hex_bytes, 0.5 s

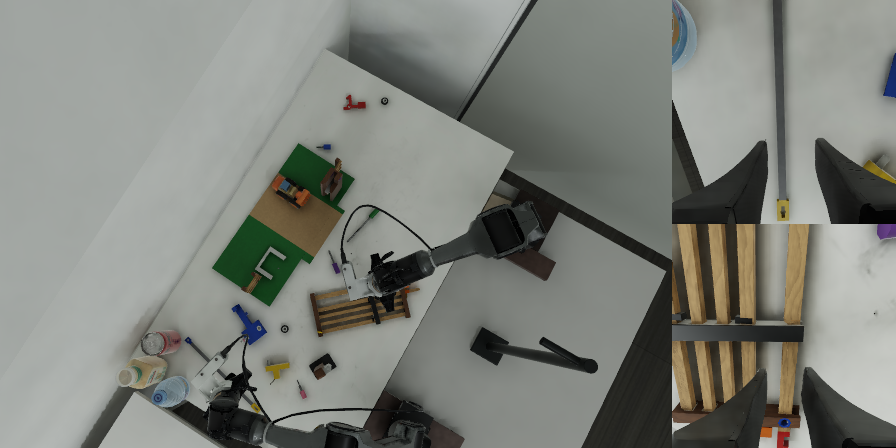R 116 1396 77, 1 100 0, -24 0 97, 23. L -258 1378 -169, -13 98 17, 69 -3 72, 32. Camera 1440, 0 99 17, 100 0 0

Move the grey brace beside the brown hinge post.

800800800800800800C037FD7F68767F18057EAA3D
